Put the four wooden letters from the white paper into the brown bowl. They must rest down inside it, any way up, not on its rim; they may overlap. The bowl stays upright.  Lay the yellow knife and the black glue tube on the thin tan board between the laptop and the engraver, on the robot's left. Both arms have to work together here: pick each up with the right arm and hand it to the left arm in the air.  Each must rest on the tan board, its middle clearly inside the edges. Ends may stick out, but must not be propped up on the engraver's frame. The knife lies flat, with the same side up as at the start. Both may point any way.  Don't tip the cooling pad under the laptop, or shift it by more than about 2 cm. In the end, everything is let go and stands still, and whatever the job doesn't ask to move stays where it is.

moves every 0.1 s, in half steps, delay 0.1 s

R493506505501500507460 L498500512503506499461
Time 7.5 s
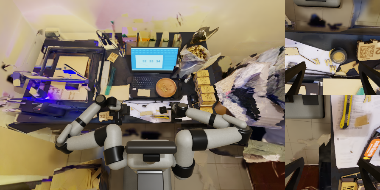C562 R551766355501600499503501600090e604678302 L459766358501600500400501498089e399708298

R482508513501502514460 L499500522506512497461
R460522526502504533460 L491502557519524495474e511508525
R447534534503506548480 L488504583526534494494e520520534
R449550534503508557500e507534499 L483500605532542492500
R450558527501508560500e504542500 L490498613534546489500
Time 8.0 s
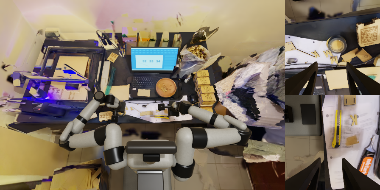C562 R541770361474596502504499600035e606684302 L455768370504599512402502518048e402712302

R466572524500508537500 L494502606532544488500
R474588513498504515500 L502502595527540488500
R477568508 L499496572523534492500
R483544506 L493488567522532494500e478428515
R493518508 L495482550518526496500e477434512
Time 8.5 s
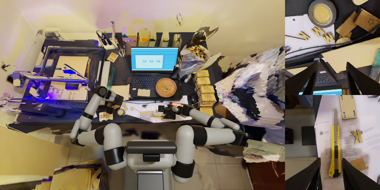C562 R535788363453588501508502600035e605695304 L453771389515595527409502542048e410721309

R496502511 L487478532513518501500e483452506
R495496509 L489482512506506501500
R494494510 L497496501
R495494509
R495496509 L504498500
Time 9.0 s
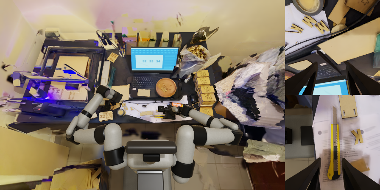C562 R535790363453588502508502600035e605697304 L452768394518593533414498551048e407713310

R496498507 L503498499
R497498505
hold
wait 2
R501514503
R500526504
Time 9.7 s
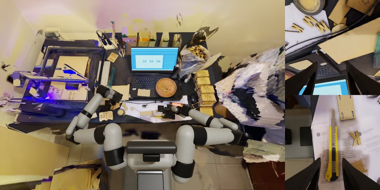C562 R535789364453588503507501600035e604698305 L452768394519593533414499551048e407713310

R501534503500498500500
R497536498
R497528498
R495520497
R496510495499498502465
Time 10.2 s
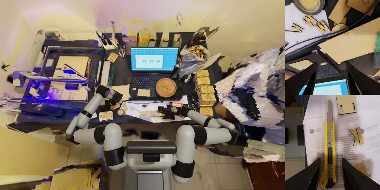C562 R535796366453588503507500600035e603702306 L452768394519592533414499551048e407713310

R499504497500500500465
R499502497498500499475
R499502497498500499475
R499500497498500499475
R502486497
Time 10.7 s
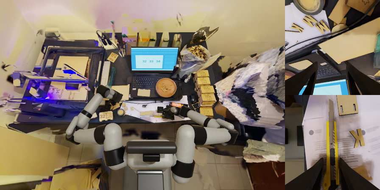C562 R535797366453588503506500600026e603702306 L452768394519592533414499551048e407713310

R501472498
R500450496
R503430499
R505440498
R505460498
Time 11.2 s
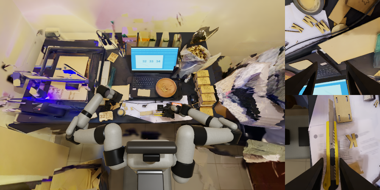C562 R534787366453588504506499600026e604697305 L452768394519592533414499551048e407713310

R505484496
R503496495
R501500494
R501500494
R501500494
R502502492
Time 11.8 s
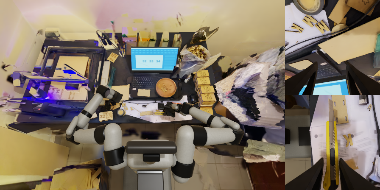C562 R534783366453588504507499600026e605694304 L452768394519592533414499551048e407713310

R501500494
R499500497
hold
hold
R486496508500492500490 L507498495
R472492517500484500490 L515496490501504498500
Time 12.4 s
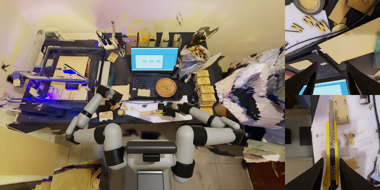C562 R534784365453588502506500600026e604695305 L452768394519592533414499551048e407713310

R436480540504466497490 L531492476505508496500e484474487
R408470559506452497490 L545488463507512495500e478468478
R380458575507444499490 L555484450509516496500
R373456576505440498490 L561476452513516493500
R374458574505440498490 L563488453509516491500
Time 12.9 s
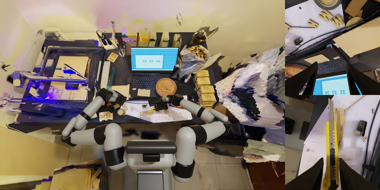C562 R518780375459590486472501596026e594701319 L462764387527589537419499559048e404709307

R373456571505440498490 L554498461508514493500
R378458567505442498490 L545510489506508497500e506506506
R383460563505444498490 L543520510e520516522
R409470543503458499490 L527518522
R434478525503472499490 L513502530
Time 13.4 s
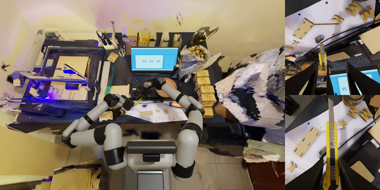C562 R492772392472592472430501572026e567706338 L476766381535586537425502566048e404711305

R466490511502486501490e456480517 L503504515
R489496508e483482506 L501506503
R501496507
L497502501
hold
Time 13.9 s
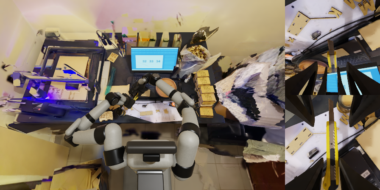C562 R487769395474592470425501566026e557703342 L477766384534585539424501565048e406713308

hold
hold
hold
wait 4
L503508506500500500491
L508516511500500500491
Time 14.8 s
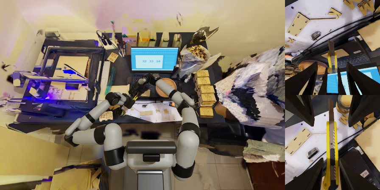C562 R486769395474592470424500565026e557703342 L477766384534586539424500565047e406713308

L513520510498500499494
L516518509e508498514
L510508506499502497460e504490509
L504496505501502498460
L502492505503500499475
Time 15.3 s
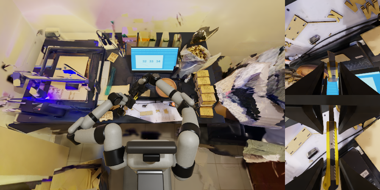C562 R486769395474592470424500565026e557703342 L479771386533586538424500565021e408714310

L501494503501500498485
L502494501501500498485
L501494503501500498485
L503494504
L503494504
L501494503
L498496503
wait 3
R499502497500500500524
R499502497500500500524
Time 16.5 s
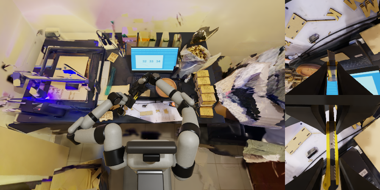C562 R486768396474592471424499566026e557703342 L479770386533586538424500565016e408714310

R501502498500500500522
R500500500500500500505 L502508492
L501510489
L503508490
L501506494
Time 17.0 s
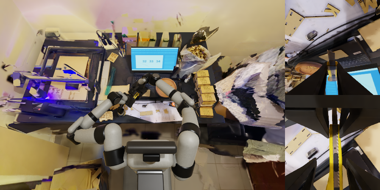C562 R486769395474592470424499565048e557703342 L479769388533585540424499565016e408714310

R508486511 L492504489
R518474521 L487504482
R539462529501504498500 L473506483500494500490
R556450536502510497500e520446502 L466506488498488499490e476466477
R581468511508534486500e569432483 L460508519497472501490e490480497
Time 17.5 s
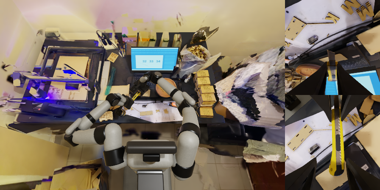C562 R490765398473592470425500566048e560701341 L475770385532586540423500563016e406712308

R595488489513556477500 L459510548494458503490
R605506467513566477500 L461504579496448503490
R616514468511568476500 L465500584496448503490
R624516475511566476500 L467502584495446502490
R617512478513562477500 L467500589497444501490
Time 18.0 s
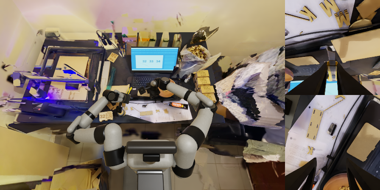C562 R513765393480597489466504594048e579688333 L464774397513589543404500529016e408713312

R626520488513556480500 L475510573498456499490
R637532489510550483500 L486522554498466499490
R640540495508550482500 L493548528498482499490
R637550492506552481500 L502564513501494498490
R593576492504534489500 L503558504
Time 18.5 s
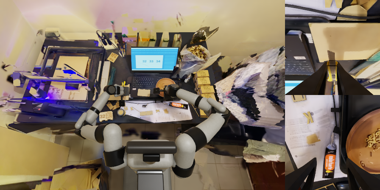C562 R544770391497600506513495599048e590685324 L459780411499590545400499500016e416718318

R558594495503518495500 L503552495
R528584495498508499500 L503530499
R503558499 L501520503
R492524507 L502510501
R491504511 L502506501
